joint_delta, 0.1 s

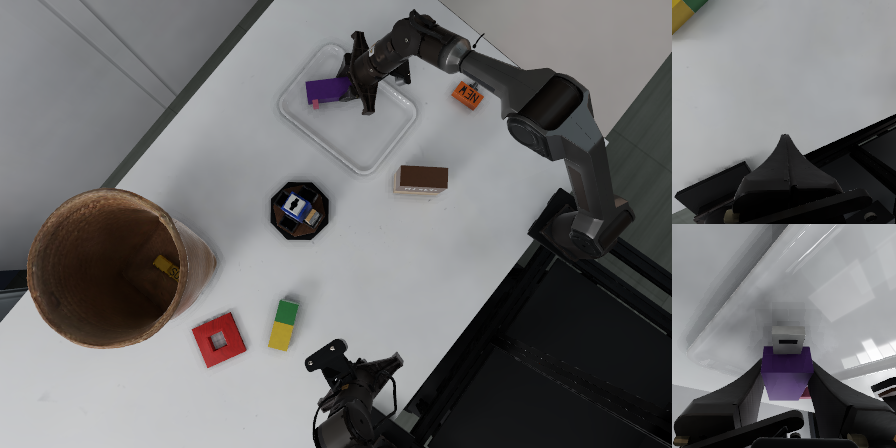R joints 0 137 -105 35 48 108, 548 -245 36, 35 37 -86, -73 68 0, 42. L joints -24 73 -39 -19 58 1, 165 165 117, -5 -26 -96, -27 -93 26, 0. Camera 335 44 938, 5 -6 -100, -77 -64 0

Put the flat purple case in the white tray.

R501509504505492490458
